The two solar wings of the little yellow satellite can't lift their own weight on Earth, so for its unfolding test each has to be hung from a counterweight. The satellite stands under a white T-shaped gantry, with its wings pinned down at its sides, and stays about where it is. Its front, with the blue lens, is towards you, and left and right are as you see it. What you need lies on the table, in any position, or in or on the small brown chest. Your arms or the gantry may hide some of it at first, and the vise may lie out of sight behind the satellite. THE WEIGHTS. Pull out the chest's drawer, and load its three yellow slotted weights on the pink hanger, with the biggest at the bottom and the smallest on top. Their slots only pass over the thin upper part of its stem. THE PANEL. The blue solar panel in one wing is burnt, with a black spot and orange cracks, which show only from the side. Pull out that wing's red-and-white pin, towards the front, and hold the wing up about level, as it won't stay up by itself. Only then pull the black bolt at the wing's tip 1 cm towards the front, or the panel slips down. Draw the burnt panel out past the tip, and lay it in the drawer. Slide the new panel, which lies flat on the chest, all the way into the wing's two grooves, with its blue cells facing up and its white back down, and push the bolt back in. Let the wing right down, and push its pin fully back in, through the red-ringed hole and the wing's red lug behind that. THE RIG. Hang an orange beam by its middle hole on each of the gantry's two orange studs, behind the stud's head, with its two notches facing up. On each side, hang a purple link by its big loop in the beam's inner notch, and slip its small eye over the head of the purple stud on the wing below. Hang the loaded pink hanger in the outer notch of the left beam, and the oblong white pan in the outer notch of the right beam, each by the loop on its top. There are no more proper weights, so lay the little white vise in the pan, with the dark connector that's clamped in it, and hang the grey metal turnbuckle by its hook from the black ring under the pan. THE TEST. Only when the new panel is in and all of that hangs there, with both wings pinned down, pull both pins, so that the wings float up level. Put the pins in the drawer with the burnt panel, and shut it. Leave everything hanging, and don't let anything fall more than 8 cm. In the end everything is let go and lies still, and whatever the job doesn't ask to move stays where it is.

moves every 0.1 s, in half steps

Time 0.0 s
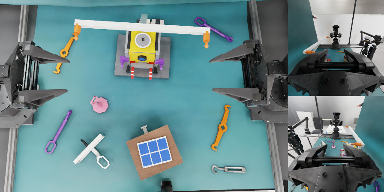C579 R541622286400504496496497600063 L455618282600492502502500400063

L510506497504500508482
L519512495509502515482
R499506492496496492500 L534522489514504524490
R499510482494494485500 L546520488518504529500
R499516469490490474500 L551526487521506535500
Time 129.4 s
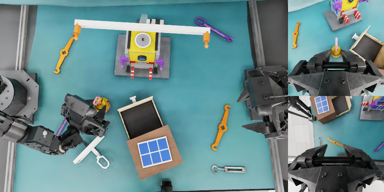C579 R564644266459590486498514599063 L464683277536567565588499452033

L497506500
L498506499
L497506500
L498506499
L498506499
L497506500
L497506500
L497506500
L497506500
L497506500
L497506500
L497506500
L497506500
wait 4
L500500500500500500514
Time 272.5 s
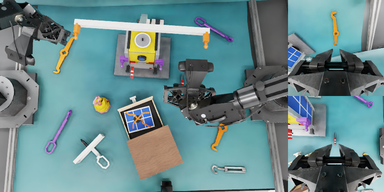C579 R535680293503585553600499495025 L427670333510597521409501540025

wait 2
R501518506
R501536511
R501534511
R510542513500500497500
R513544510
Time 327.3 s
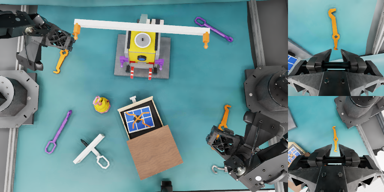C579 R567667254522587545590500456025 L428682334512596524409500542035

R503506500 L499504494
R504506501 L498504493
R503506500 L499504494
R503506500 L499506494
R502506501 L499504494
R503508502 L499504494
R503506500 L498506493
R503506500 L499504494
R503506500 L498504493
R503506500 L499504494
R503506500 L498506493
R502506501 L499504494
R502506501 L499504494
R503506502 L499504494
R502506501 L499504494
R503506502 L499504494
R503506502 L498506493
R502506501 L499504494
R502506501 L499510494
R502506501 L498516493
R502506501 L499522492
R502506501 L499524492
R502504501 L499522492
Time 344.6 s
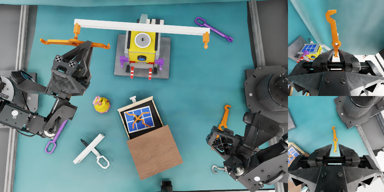C579 R568668254522586545590500456025 L466623304535504594506400502015

L496490512
L497492513
L498496516
L499496514
L499496514
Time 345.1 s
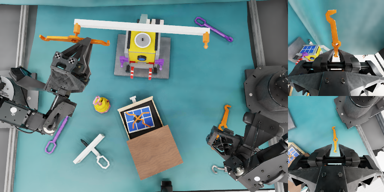C579 R568668254522586545590500456025 L466622305535503594506400500015

L499496517
L497496520
L495494522
L500500500500500500490
L500500500
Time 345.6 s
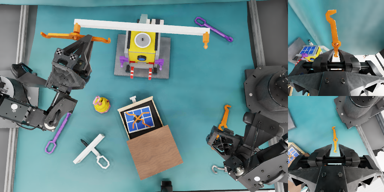C579 R568668254522586545590500456025 L466623307535503593507400501015

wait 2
L499500502
L499500502498498499490
L499500504
L501500506497496498490
L500500510
L501498511
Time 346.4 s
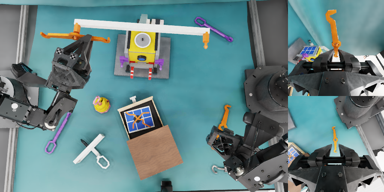C579 R568668254522586545590500456025 L466623308535504594507400502015

L503496510
L502498504
hold
L502496501
L503496500
L502496501
L502496501
L503496500
L503496502
L504496501
L503496500
L503496500
L502496501
L502496501
L502496501
L502494501
L503496500
L502496501
L502496501
L503496500
L502496501
L503494500
L503496500
L503496500
L503494500
L503498500
L504502498
L504500498
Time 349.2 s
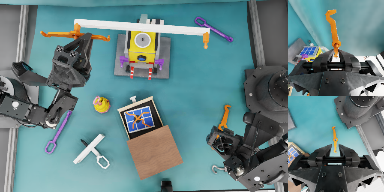C579 R568668254522586545590500456025 L466624309534504594506400502015

L504502498
L504502498
L504502501
L506502499
L504500498
hold
L504500501
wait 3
L504500498
L504500498
hold
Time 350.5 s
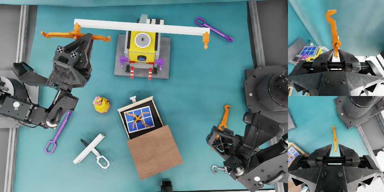C579 R568668254522586545590500456026 L466624309534504594506400502015

hold
L503498500500500497522
L503498500500500497522
L497498478498502499516
L491498457
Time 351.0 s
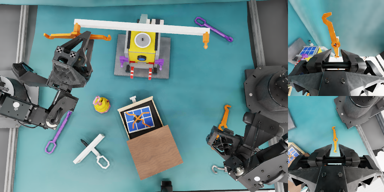C579 R568668254522586545590500456026 L465624308533504594505400502035

L488496442
L485498439
L483512454490502497500
L483526464479502494500
L481544475468500492500
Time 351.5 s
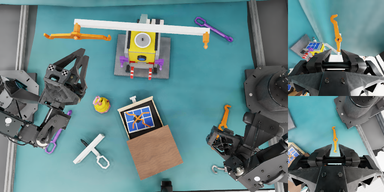C579 R568668254522586545590500456026 L462626298535510593503401510035

L481554479459498490500
L478560480455498490500
L476562479455496490500
L475564477455494490500
L473564476456492491500
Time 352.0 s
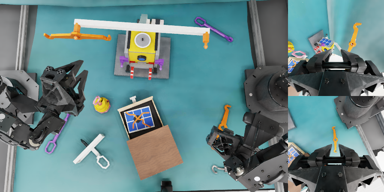C579 R568668254522586545590500456026 L458638294534537587492409542035

L470564474456490491500
L468562472456490491500
L468562469455488492500
L468558469456486491500
L468558469458482492500
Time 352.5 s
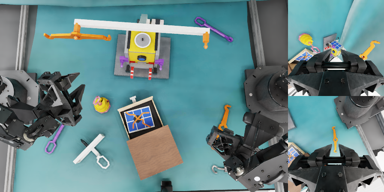C579 R568668254522586545590500456026 L453650288530561573479429567035

L466558468459480493500
L466556468459478493500
L464554469459476493500
L462552467458474495500
L463552466460472496500
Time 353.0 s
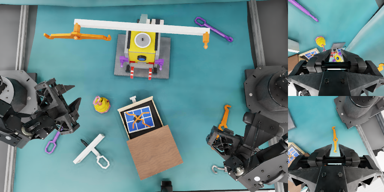C579 R568668254522586545590500456026 L447661281523579556463453580035

L463550466461470497500
L463548466463468496500
L462544465464466497500
L462544465464466497500
L463542463464466500500
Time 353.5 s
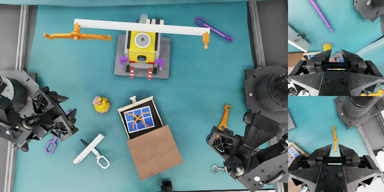C579 R568668254522586545590500456026 L441670273515591538443477579035

L463542463464464500500
L462538465466462501500
L463536463469462501500
L465534464470462502500
L468530467472464503500
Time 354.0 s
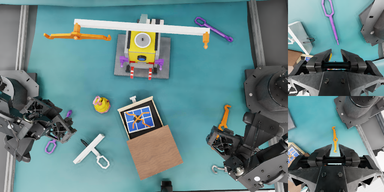C579 R568668254522586545590500456026 L435677266509598519424494565035

L475524477479472504500
L478520480482476503500
L478518483485476503500
L480516484488478503500
L481514485488480503500
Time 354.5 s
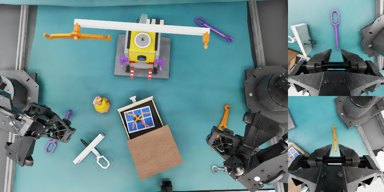C579 R568668254522586545590500456026 L432680262505599510415499553035

L484510488490486503500
L483510489490484503500
L483512489489482504500
L484512488489482504500
L489510491493486502500
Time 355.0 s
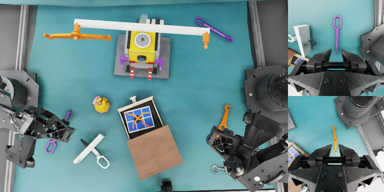C579 R568668254522586545590500456026 L430681260504600504411501545035

L489508494496492502500
L490506497498496503500
L490506497498496503500
L491506498
L490506497
L490506497
L488506498
L490506497
L490506497
L490506497
L490506500
L491506498
L491506498
L490506497498496503500
L490506497
L490506497498496503500
L491506498
L491506498
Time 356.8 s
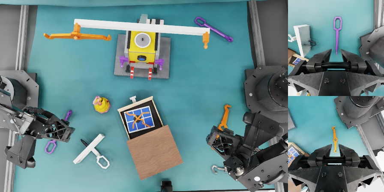C579 R568668254522586545590500456026 L430682259503600504410501544035

L493504499
L494504498
L494504498
L496504499
L494504498
L494504498
L493510499
L491516498
L490520497
L490522497500500503500
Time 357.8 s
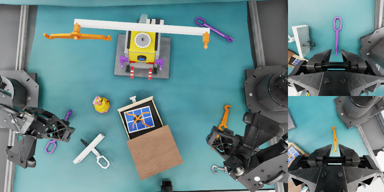C579 R568668254522586545590500456026 L430683259503600503410502544035

L488522498
L490524497
L490522497500502503500
L490518497
L488518498
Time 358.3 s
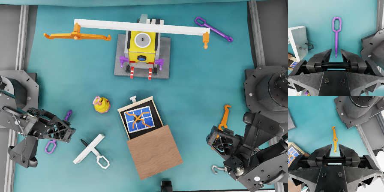C579 R568668254522586545590500456026 L429687259503600504410501544035

L490520497
L491522498
L491524498
L490520500
L490518500
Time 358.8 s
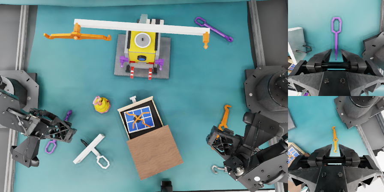C579 R568668254522586545590500456026 L429690259503600504411501545035

L490518500
L491518498
L490520500
L492520501
L491518498
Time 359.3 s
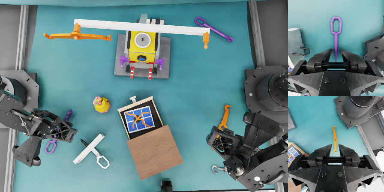C579 R568668254522586545590500456026 L429693259503600504411501545035

L492518501
L492518501
L500500500500500500500
L500500500500500500495
L497502500500500500495
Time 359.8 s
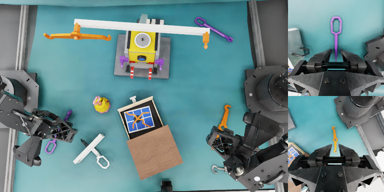C579 R568668254522586545590500456026 L429693259503600504411501546034

hold
L496502499
L496502499499498502468
L496502499499498502468
L497502498499498502482
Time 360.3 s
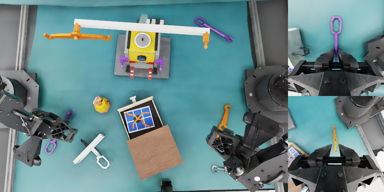C579 R568668254522586545590500456026 L429693259503600504411501546008

L496502499499498502493
L496502499499498502493
L496502499499498502493
L496502499
hold
L496502499
L496502499
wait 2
L501476498
L504452498498500499493
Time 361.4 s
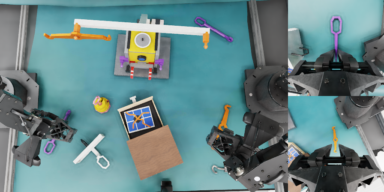C579 R568668254522586545590500456026 L428692259502600504411500545007

L525446491493494487493
L545452485487486474493
L556458478481480467493
L560458476477478464493
L561458477475476464493
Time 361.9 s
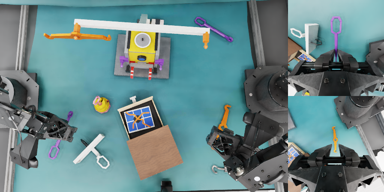C579 R568668254522586545590500456026 L435683256519598493408520533007

L560458479475474467493
L558460482475472467493
L556458484474472469493
L557460486474474469493
L556462491474472472493
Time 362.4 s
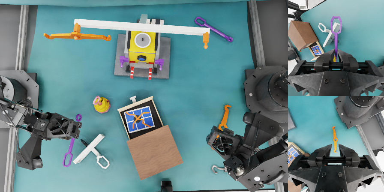C579 R568668254522586545590500456026 L447675252543588482411545509007

L559464493473472473493
L557466496473472473493
L557466499471472475493
L557466499471472475493
L556470504470470476493
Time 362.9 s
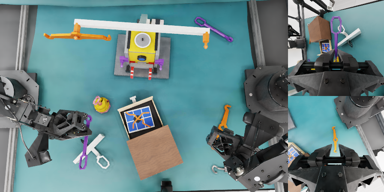C579 R568668254522586545590500456026 L458669251563574476422559480007

L556470504470472476493
L554470510470474476493
L554470512469474475493
L553468517469474475493
L552466518469476475493
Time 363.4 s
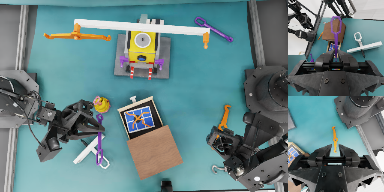C579 R568668254522586545590500456026 L469663254579556475440563451007

L548466523469478475493
L547466527467478477493
L546466529469478475493
L542466531467480474493
L541464532466480473493
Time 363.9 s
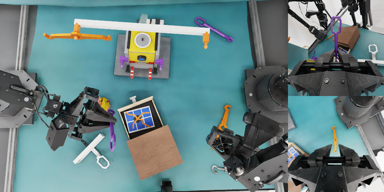C579 R568668254522586545590500456026 L479656260591535479461557428008

L538464535467482474493
L537462537466484473493
L536460539466486473493
L532458541465486470493
L530456542466488468493
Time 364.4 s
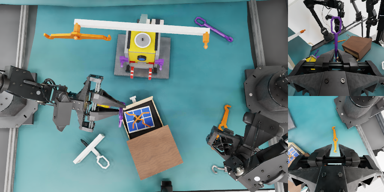C579 R568668254522586545590500456026 L486650269598513485481541411008

L529456544466490468493
L526458544466492468493
L522458546466492465493
L521458547466494465493
L517460549466496465493
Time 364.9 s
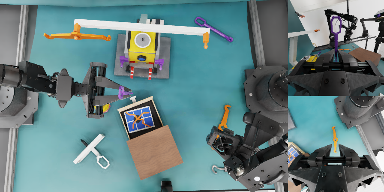C579 R568668254522586545590500456026 L490644279599489492495518402008

L513466554466498465493
L509472553469500465493
L505478555468502467493
L502488552468504469493
L500492554468506469493
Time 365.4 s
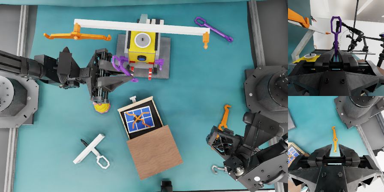C579 R568668254522586545590500456026 L491643292595468499497493400008

L501492534480506477493
L502488527493504487493
L503488525498504493493
L505486529
L505488529
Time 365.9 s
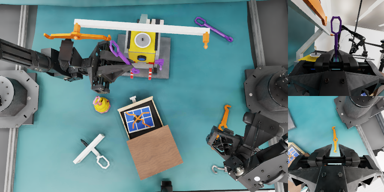C579 R568668254522586545590500456026 L491643298593462501495486401008

L505488522
L504488514
L504488511
L504488511
L503488515
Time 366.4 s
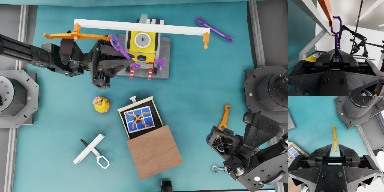C579 R568668254522586545590500456026 L491643302593462500495486401008

L505488517
L504490514
L503490505
L503490500
L503490500
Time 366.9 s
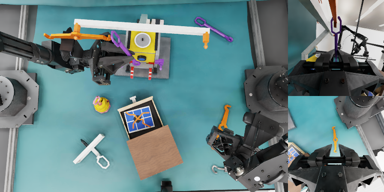C579 R568668254522586545590500456026 L491643305593462500495486401008

L503488500
L503488500
L503488500
L503486500
L503488500
L503488500
L504488501
L503488500
L503488500
L503488500
L503486500
L503488500
L503488500
L503488500
L503488500
L503488500
L503488500
L501490498
L500492500
L500492500
L501490498
L501492498
L490492500
L480494497498502499493
L474498497
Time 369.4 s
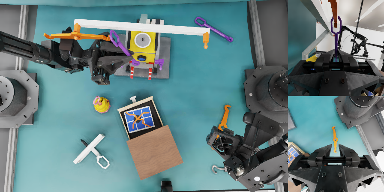C579 R568668254522586545590500456026 L490643305593462500495486401008

L473498496
L481502495502504501493
L487512497502504504493
L491516495501504506493
L492520497501502506493
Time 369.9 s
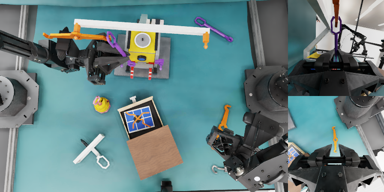C579 R568668254522586545590500456026 L488645305593464499493486401008

L491524495501502508493
L490528497501502508493
L486528499501502508493
L486528499501502508493
L482526496501502508493
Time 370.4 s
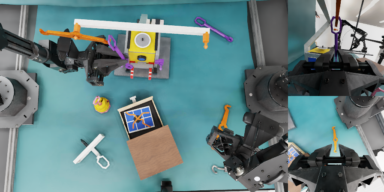C579 R568668254522586545590500456026 L486651305595470498493485401008

L482526496502500507493
L482524496502502507493
L482522496502502507493
L487514497501502506493
L487512497501500506493
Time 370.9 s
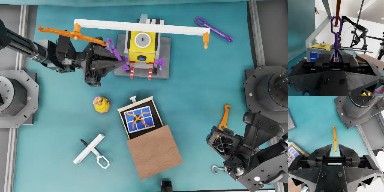C579 R568668254522586545590500456026 L484655305597474497494486401008

L485514496501502506493
L487512497501502506493
L486514499502500507493
L485516496502500507493
L485514496501502506493
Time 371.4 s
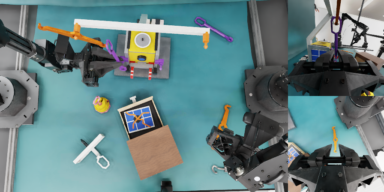C579 R568668254522586545590500456026 L482658305598478497494486401008

L490508497
L492504497
L494504495
L494502495
L494502495
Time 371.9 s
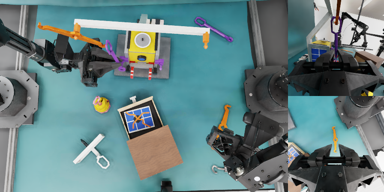C579 R568668254522586545590500456026 L481658305598480497494486401008

L495502496
L497502498
L497500498
L497500498
L496502499
L497500498
L496500499
L497500498
L497500498
L495500496
L497500498
L497500498
hold
hold
L498500496
L497500498
hold
hold
L498500496
L498500496
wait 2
L497498498503500500493
L496494499504500498493
L497494500
L497494500
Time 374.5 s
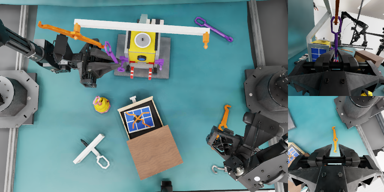C579 R568668254522586545590500456026 L480659305598480496493487401008

L499494502
L500496500
L499496502
L500496500
hold
L500496503
L499496502
L500496500
L500496503
L500496503
L500496500
L500496503
L500496500
L500496500
L500496500
L499496502
L499496502
L499496502
L500496503
L500496500
L500496503
L500496500
L500496500
L502494501
L502492501
L502494501
L500492503
L502492504
L502492501
L502492501
L503494500
L502492501
L502490501
L502490501
L502490501
L502492501
L503492500
L503494500
L500494500
L502492501
L503492500
L502494501
L502492501
L502494501
L500494500
L502494501
L502492501
L503492500
L502494501
L502494501
L503488500501500496493
L504484501502500494493
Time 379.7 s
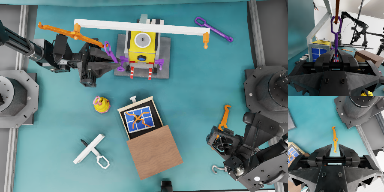C579 R568668254522586545590500456026 L480658305598480496494487401007

L504486498
L504486501
L504488498
L504488498
L504488498
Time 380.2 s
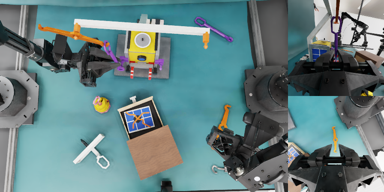C579 R568668254522586545590500456026 L480658305598479497494488401007

L504490498
L504490498
L503488500
L504490498
L504488498
L503488500
L503490500
L504490498
L504490498
L504492498
L504488498
L504490498
L504490498
L503490500
L503490500
L504490498
L504492498
L504490498
L504490498
L504490498
L503492502505500497493
L503494510508500496493
L503492512508500496493
L505494517511500496493
L506496515512500497493
